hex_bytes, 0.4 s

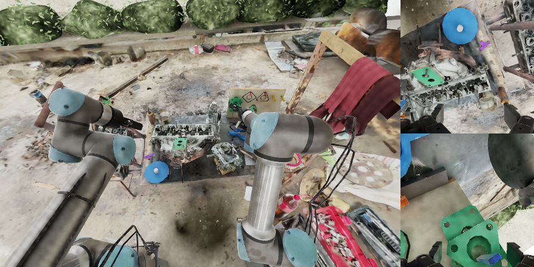R 221 752 832, -18 40 90, -87 -50 5, 88. L -301 548 500, 18 85 50, -94 0 34, 82. Camera 924, -1 77 63, 100 2 0

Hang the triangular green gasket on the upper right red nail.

8047FA80C8008008000BE80080080080080080010D
